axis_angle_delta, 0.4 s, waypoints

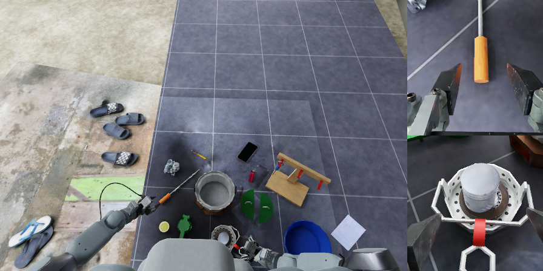R 169 -178 120, 32 64 -70, 89 -45 0, 87. L 384 271 94, 51 -47 -72, -71 -70 -5, 48. Camera 73 -28 1434, 49 3 -87, 4 -100 -1

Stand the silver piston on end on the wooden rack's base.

right position: 0.4 0.8 0.1; rotation: -0.44 0.74 0.51 1.2; gripper: 8.8
left position: 0.0 0.0 0.0; gripper: 4.8
